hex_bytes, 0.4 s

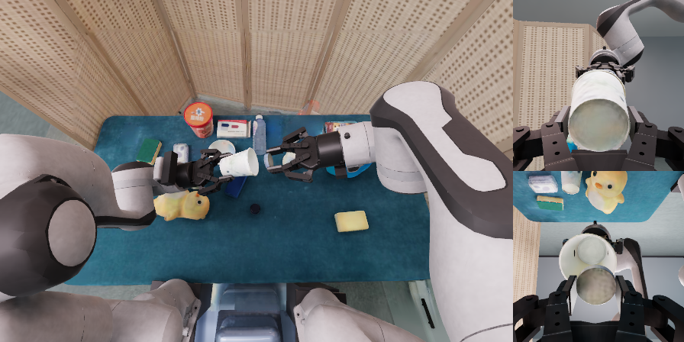R 49 485 224, -91 42 -1, 1 0 -100, 37. L -71 550 232, 92 -39 3, 4 0 -100, 52. Camera 871, 1 93 37, 100 -1 0

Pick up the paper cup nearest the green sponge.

800800800800800800FF77FF7FC7FB7F68057FDD98
